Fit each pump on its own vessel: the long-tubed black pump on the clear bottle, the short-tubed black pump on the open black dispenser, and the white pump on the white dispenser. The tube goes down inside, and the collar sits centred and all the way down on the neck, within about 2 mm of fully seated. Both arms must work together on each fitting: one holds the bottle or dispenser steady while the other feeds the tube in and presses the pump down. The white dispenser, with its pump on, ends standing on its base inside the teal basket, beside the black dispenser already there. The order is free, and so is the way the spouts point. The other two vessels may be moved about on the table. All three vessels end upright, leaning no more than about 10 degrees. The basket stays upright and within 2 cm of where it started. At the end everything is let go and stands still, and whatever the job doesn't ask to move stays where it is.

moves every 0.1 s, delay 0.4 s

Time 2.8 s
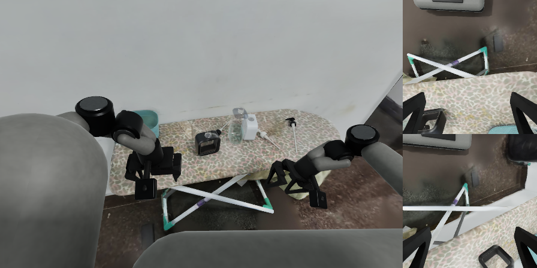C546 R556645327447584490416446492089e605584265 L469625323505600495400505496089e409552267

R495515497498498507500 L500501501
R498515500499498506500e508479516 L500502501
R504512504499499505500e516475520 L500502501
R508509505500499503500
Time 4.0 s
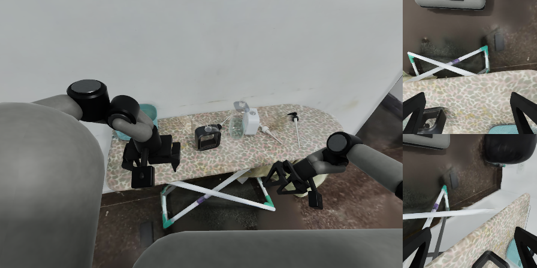C546 R556647329430570486431429490089e608578272 L471614325505600496400505495089e412544267

R499516496498498504500e500538497 L500497499
R500514498498497504500 L500497498
R497515497499497506500 L501498498
R497516497499499505500 L500498498e505505495
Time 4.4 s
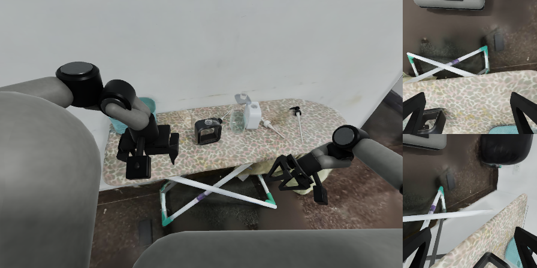C545 R554637327427567486434426491089e606576268 L469602324505600496400505496089e409534266

R499515497499497505500 L500497499e506505495
R498516496498498504500 L499494504
R499512499499496505500 L499494503
R499515498498498504500 L500498499
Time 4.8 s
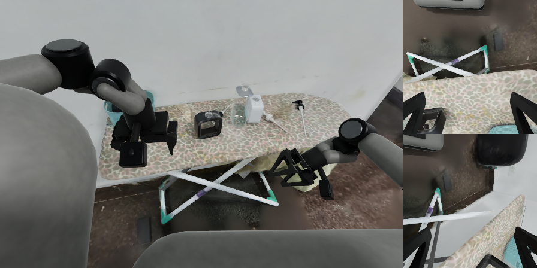C546 R558632327424564485437423491089e610578266 L473594323505600496400504497089e413530265

R503511500500497503500 L500498499
R501515499499498503500 L500497499
R502512499499497503500 L500497499e508510494
R500514498499498503500 L500496499e508509494
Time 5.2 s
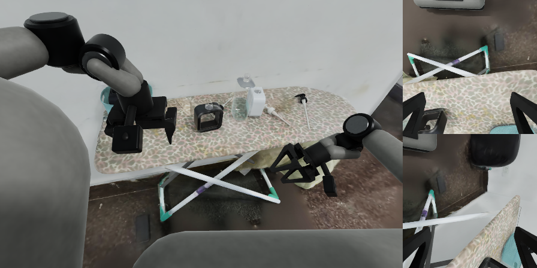C546 R553624331421559482442419490089e607576271 L470583325505600496400505495089e411522265

R503512499499497503500 L502493501
R501512499499497504500 L503494501
R504506504500498498500
R506502508500499494500 L501498499
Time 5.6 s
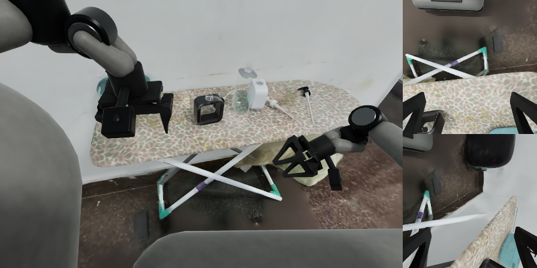C546 R554617330419555481446417490089e610572271 L470574324504600495400504495089e413516263

R507494512501500491500 L500494498e507492496
R509491514502502490500 L500492499e508489495
R507494510501502493500 L502491501
R507493509501502493500 L503495501
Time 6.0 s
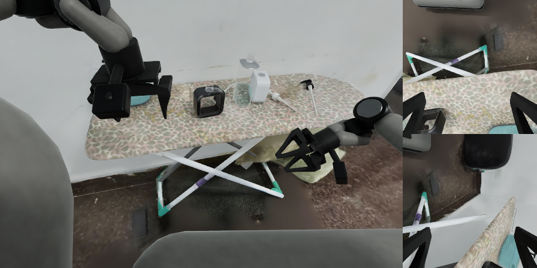C546 R553612328418554480447416489089e611568270 L470567323505600496400504496089e414513261

R507493509501503491500 L501502498
R507489511501503490500 L500503498
R510488512502503490500 Le507493497
R508488510502502490500 Le508492497
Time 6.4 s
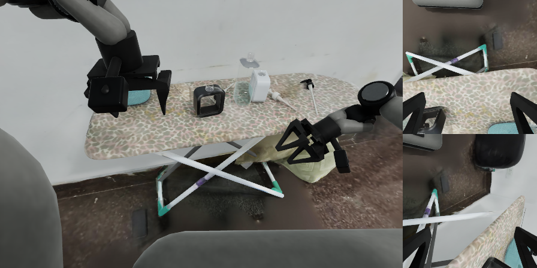C546 R554608331424562481439422489089e612558274 L470563323504600497400504496089e415510260

R507487508501503490500 L499498502
R507486509502503489500 L500499502
R508486509502503490500 L500503499
R507486507502503491500 L500503499
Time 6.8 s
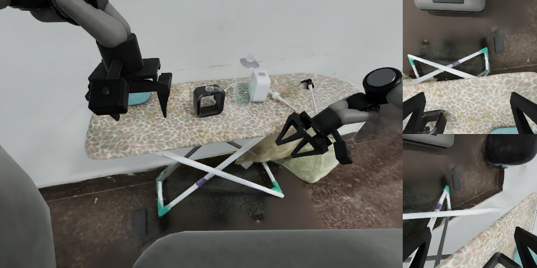C546 R556605334432571484429430490089e613547276 L470565322505600495400505496089e416509260

R507486504502503491500 L499502499e507494497
R507484504502503490500e494470498 Le508493497
R507484504502503490500e492471498
R505483505502502491500
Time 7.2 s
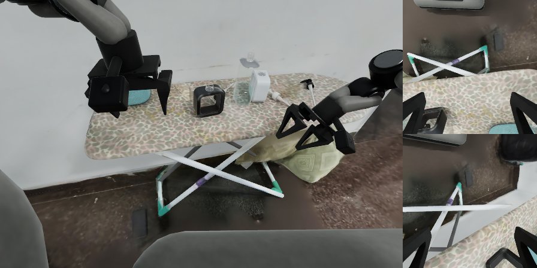C546 R557600337441579487421440491089e612536277 L470564322505600496400504496089e417508259

R504483503502502492500 L500504499
R504484501502502491500 L500503499
R503485499501502491500 L499503500e507495498
R502487501501502493500 L499501500e507494497
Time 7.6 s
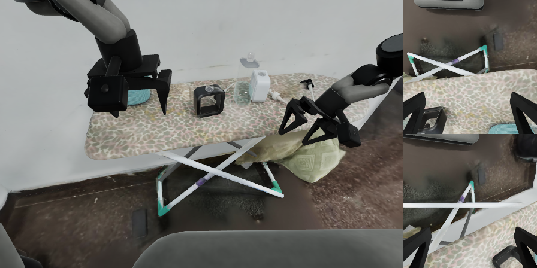C546 R558595337451586489414450494089e610526276 L470563323505600496400504496089e418506259

R503487500502502494500
R503488498501502493500
R502486497501502493500 L500503499
R502484498502502493500 L500503499
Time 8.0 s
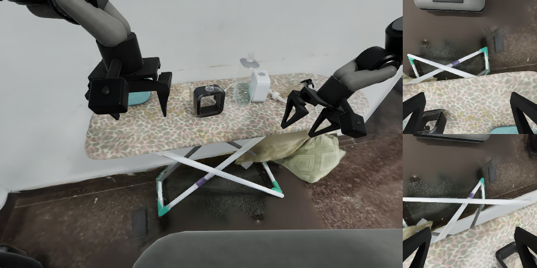C546 R559589337460591492408460495089e608518275 L470564322505600495400505496089e419505259

R502484497501502493500 L500502499
R502490497501501495500 Le507495498
R502490497501501495500 Le507495498
R501490494501501494500 L500500502
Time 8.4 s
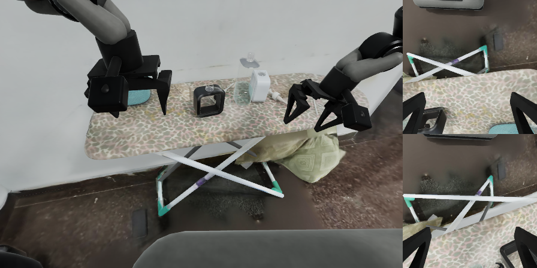C546 R560584336468595494405468498089e607512272 L470564322505600496400504496089e419504259

R501486494501501493500
R501484495501501494500 L500503499
R501487495501501494500 L499503499
R500488495501501494500 L499502499
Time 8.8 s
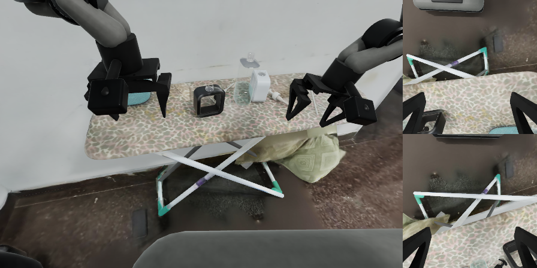C546 R560580335476597495403476499089e605508270 L470564322505600496400504496089e421503258

R500492495501501496500 L499501501e506496498
R501492496501501497500 Le507496498
R501494494500501497500
R502493495500501496500
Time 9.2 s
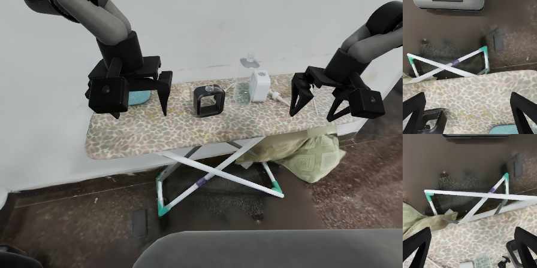C546 R560574333484599497401484501089e604503267 L470564322505600496400504496089e421502258

R501493495500501496500 L500502499
R501494496500501497500 L500502499
R500494496501500498500
R500495496501500498500
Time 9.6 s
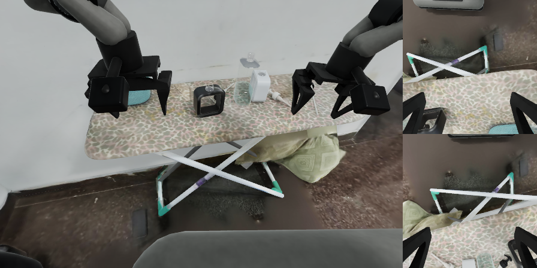C546 R560571331488599497401488502089e603501265 L470564323505600496400504496089e422501258

R501496496500501497500
R502497496 Le506498498
R501497496500500498500 Le506498498
R500497496
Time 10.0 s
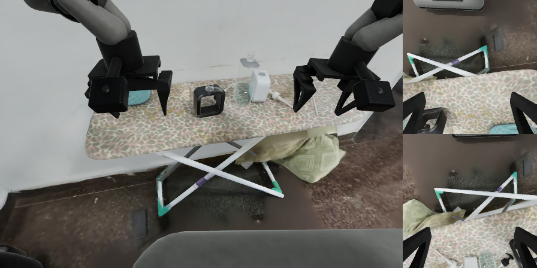C546 R560568330491600498400491502089e602499263 L470564322505600496400504496089e422501258

R501497497500501498500
R502497496500501497500 L499502499
R501496496 L499502499
R500496496500500498500 L499502499
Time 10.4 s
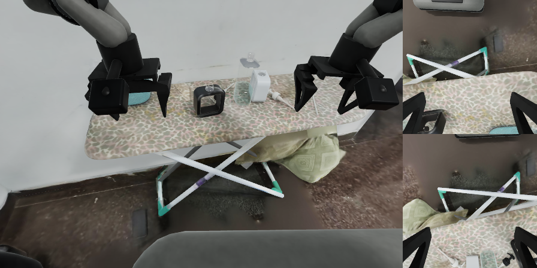C546 R560567329494600498400494502089e602498262 L470564322505600495400505496089e423500258

R501497497
R501497496500501498500
R501498497
R501499498
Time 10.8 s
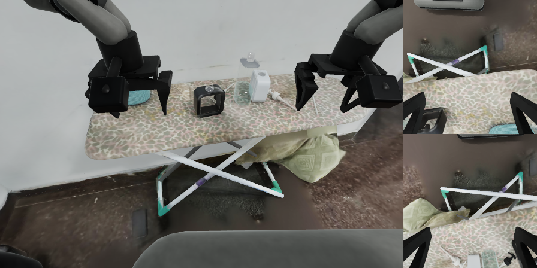C546 R560565328496600499400496503089e601497261 L470564322505600496400504496089e423500258

R502501499
R502501499
R502501499
R501501499
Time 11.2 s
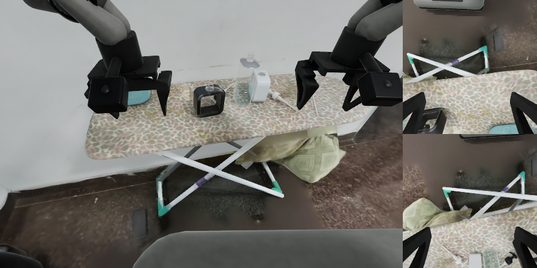C546 R560564327498600499400498504089e601496260 L470564322505600496400504496089e423500258

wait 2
B505498500
B509496500
B514494500
B516492501
B517491501
B517491501
